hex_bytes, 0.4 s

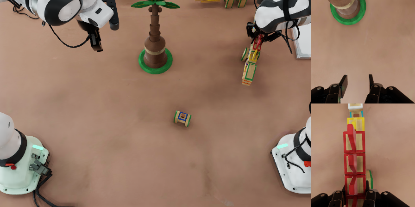R 414 934 688, 0 100 0, 95 0 -32, 32. L -220 785 574, 0 100 0, 20 0 -98, 42. Camera 1048, -2 92 40, 100 2 0

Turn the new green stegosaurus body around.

8038017FE800800800FF8800800800800800800876
